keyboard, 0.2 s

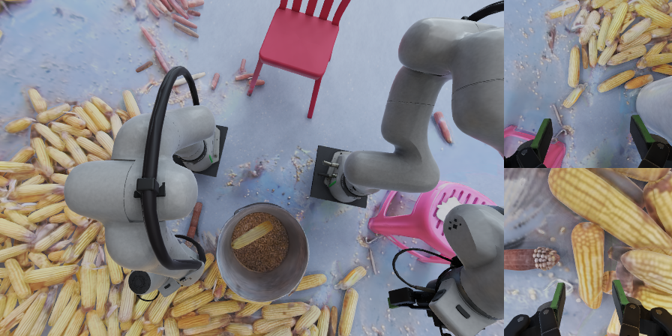R -318 1061 -184, 1 100 0, -16 0 -99, 59. L 389 642 -221, -10 89 -44, -98 -1 20, 91. Camera 1145, 0 98 20, 100 0 0

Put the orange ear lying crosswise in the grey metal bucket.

R> f8 k4 j1
